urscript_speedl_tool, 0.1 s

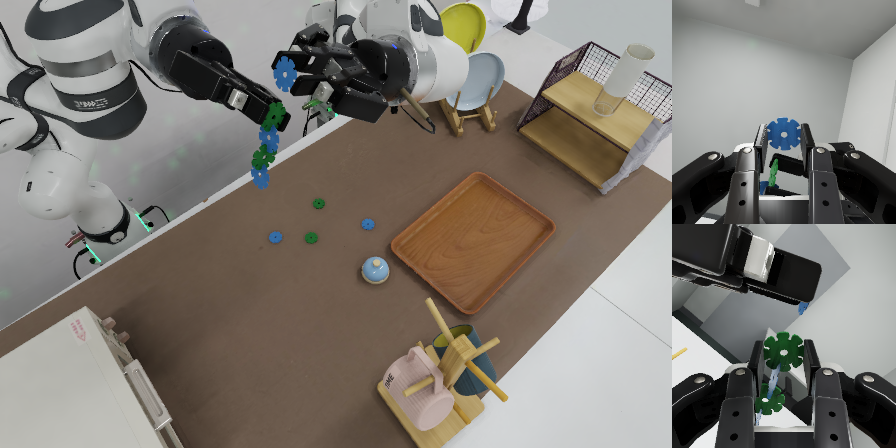R -73 320 351, 69 -6 -72, -54 -71 -45, 32. L -44 281 368, -64 -46 -62, -59 -23 78, 32. Camera 957, 0 83 55, 100 1 0

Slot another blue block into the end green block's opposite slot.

speedl(in_tool([0.000, 0.000, 0.000, 0.00, 0.00, 0.00]), a=5) # right
rq_move(255) # right
speedl(in_tool([0.000, 0.000, 0.000, 0.00, 0.00, 0.00]), a=5) # left
rq_move(255) # left
